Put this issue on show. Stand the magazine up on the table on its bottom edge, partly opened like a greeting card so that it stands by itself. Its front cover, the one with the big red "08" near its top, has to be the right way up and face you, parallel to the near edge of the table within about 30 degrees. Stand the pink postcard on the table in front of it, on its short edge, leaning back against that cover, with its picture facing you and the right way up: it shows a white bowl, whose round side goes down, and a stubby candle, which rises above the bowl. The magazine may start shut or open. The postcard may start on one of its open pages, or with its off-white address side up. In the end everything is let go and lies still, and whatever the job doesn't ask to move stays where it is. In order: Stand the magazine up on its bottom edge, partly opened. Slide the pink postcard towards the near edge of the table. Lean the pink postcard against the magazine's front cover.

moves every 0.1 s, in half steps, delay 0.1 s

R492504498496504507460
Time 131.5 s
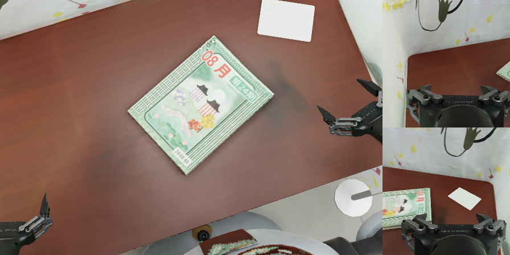C577 R577771325455557569584502554102e615734185 L414771275497557582600500503102e459724132

R485510494494510513460
R472520490488520526460e476496481
R459526484481526536464e467496476
R451536474476528539476
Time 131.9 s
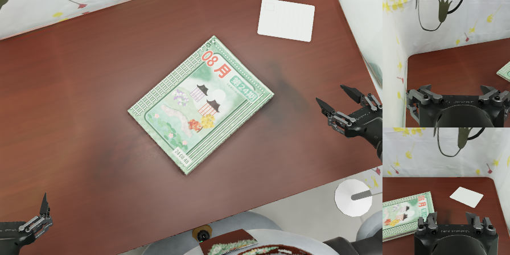C577 R573775323455555570589521541049e609735182 L414771275497557582600500503102e459724132

R446534476477532543487
R443530480479534546500e423506470
R445532480478534548500e433496472
R447540474475532545500
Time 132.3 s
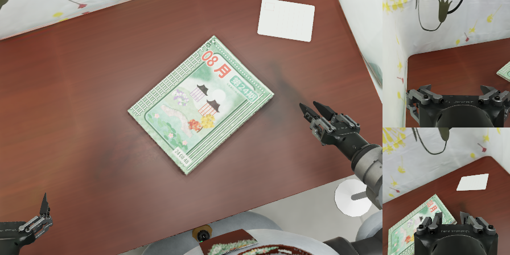C577 R562781319455552573583554513037e596736176 L414771275497557582600500503102e459724132

R446538476475534545500
R446536476477532545500e512468481
R446542472475532545500e519472485
R446544470475530543500
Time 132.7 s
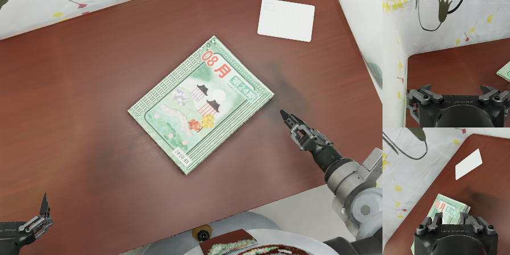C577 R553788316457550576560578482037e592733172 L414771275497557582600500503102e459724132

R442540471477530543500
R450542479478530540500e511496499
R449546481479526536500e515504506
R461550491485514525500
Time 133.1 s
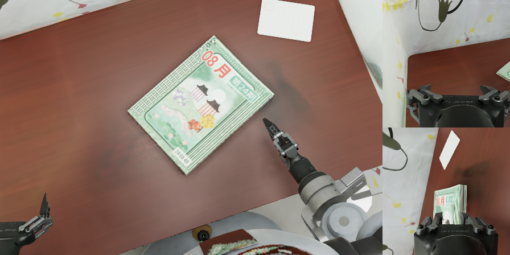C577 R543796312460549578528587460037e592732172 L414771275497557582600500503102e459724132

R470550504492508514500
R485538510496504505500e527528529
R489528509e551520531
R493516504
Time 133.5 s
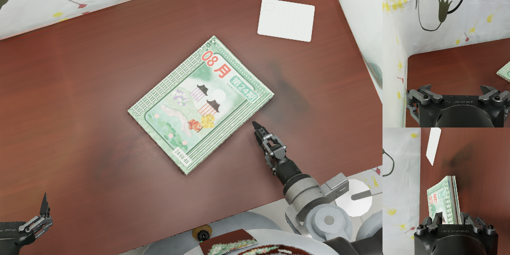C577 R539804314460549577521587455037e595735175 L414771275497557582600500503102e459724132

R494506500
hold
hold
hold
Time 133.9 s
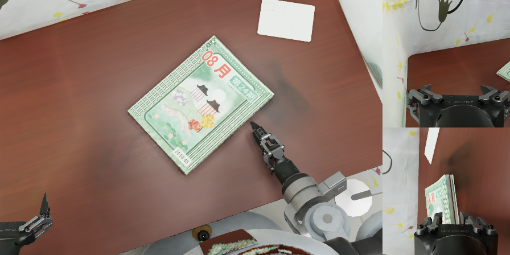C577 R539805314459549577521587455037e598737177 L414771275497557582600500503102e459724132

hold
R499502504
R498506506
R496510505e543508525
R497508503e560506532
R494508500
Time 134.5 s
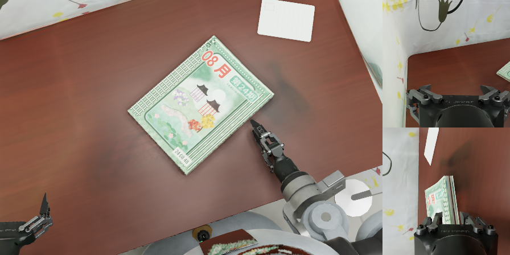C577 R538806315460549577521587456037e602738180 L414771275497557582600500503102e459724132

R495510503
R496512505e541508531
R496508505e554506536
R494508500
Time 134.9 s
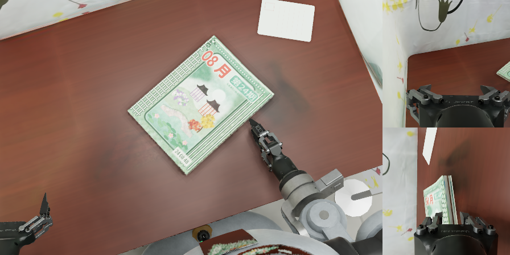C577 R538808316460549577521587455037e609739185 L414771275497557582600500503102e459724132

R496510501
R498512501e523504521
R500508500e531502523
R496508499
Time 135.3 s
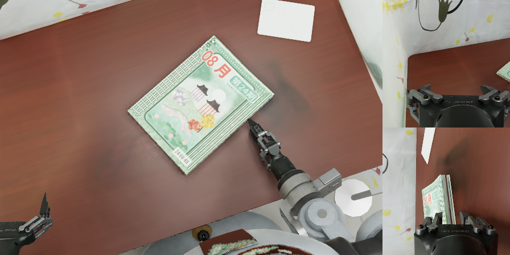C577 R538809316459549577521587456037e613740189 L414771275497557582600500503102e459724132

R498512499
R500500500
R500500500500500500500
hold
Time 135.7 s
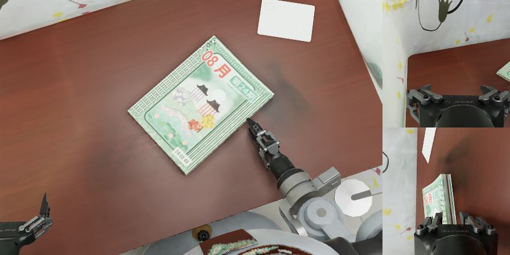C577 R537809317459548577521587456036e615740190 L414771275497557582600500503102e459724132

hold
hold
hold
R503494503
R509486507498502499500
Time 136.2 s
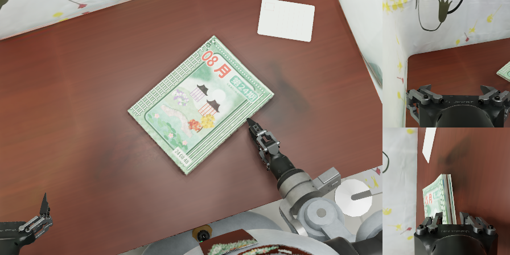C577 R537809317459549577521587456036e615741191 L414771275497557582600500503102e459724132

R502488515
R494492519e512512522
R491494523e513514529
R489498518
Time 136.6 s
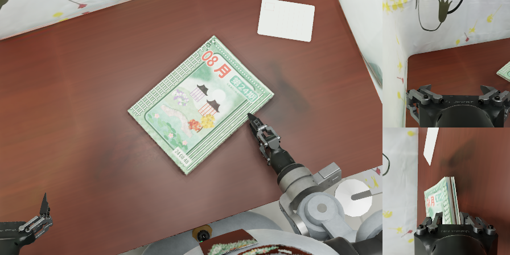C577 R537808320460549577521587455036e616742193 L414771275497557582600500503102e459724132

R489496516
R492494512
R495488511
R495484511e511504513
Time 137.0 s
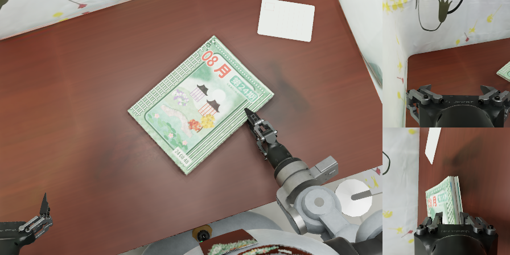C577 R535807323460550577521587455036e616744196 L414771275497557582600500503102e459724132

R495476511e513502514
R493472510
R490472514501498496491
R487472515503496490490
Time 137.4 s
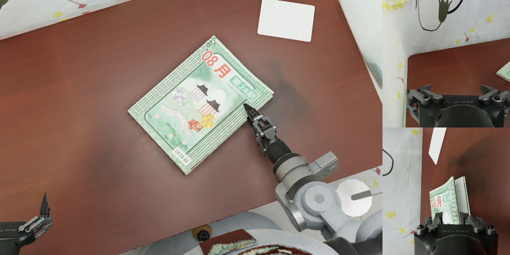C577 R535803325460550577523586455033e617745198 L414771275497557582600500503102e459724132

R481462522504496485493
R478454527506494481500
R473446530500496485488
R473446528493498488488
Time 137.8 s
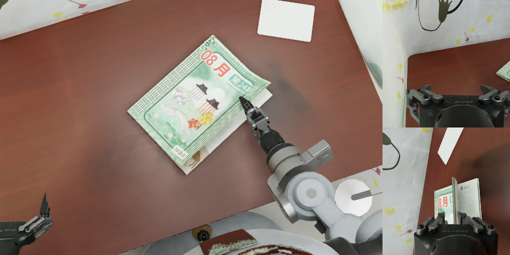C577 R531797329465556575536582456023e616750204 L414771275497557582600500503102e459724132

R476450526494498492492
R479458521497498495500
R488476511499500498485
R493486504500500500485
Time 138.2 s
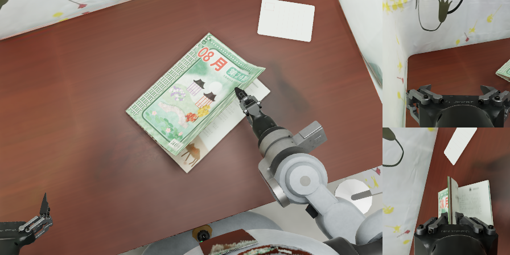C577 R528790333468561573540578452009e613755210 L414771275497557582600500503102e459724132

R498494501500500500492
hold
hold
hold
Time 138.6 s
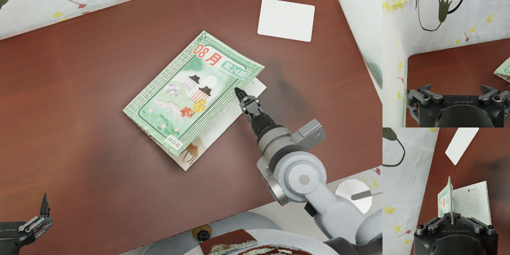C577 R528790333468561573540578452005e612756212 L414771275497557582600500503102e459724132

hold
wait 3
R491482508497498495496
R483464516493496488496
R468438532490496485496
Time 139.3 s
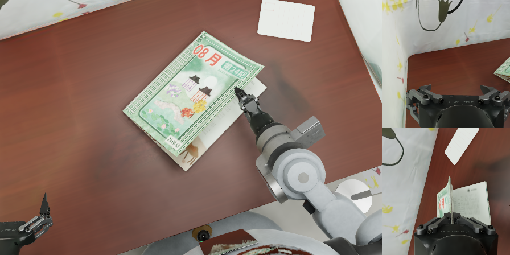C577 R527788333470565570545574450005e608760218 L414771275497557582600500503102e459724132

R459428540487498482496
R458428544490498485496
R462440539491498489496e436528638
R479470523495500495514e476508585
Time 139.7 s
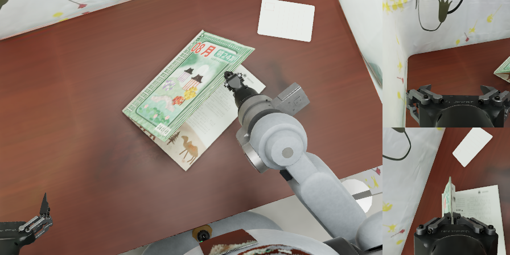C577 R520776340479576561554561442005e595769238 L414771275497557582600500503102e459724132

R490486514502500499509
R501502502501500498506
hold
hold
